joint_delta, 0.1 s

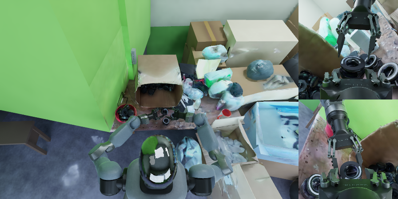R joints -36 54 7 78 -5 27 -49, 582 -108 131, 42 83 -37, 73 -6 68, 66. L joints 25 -64 24 -74 6 -13 19, 605 -93 106, 49 -83 -26, -69 -19 -70, 60. Camera -135 27 1369, 56 1 -83, 1 -100 0

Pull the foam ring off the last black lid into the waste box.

R509508494485499502498501 L500500500500500500500486
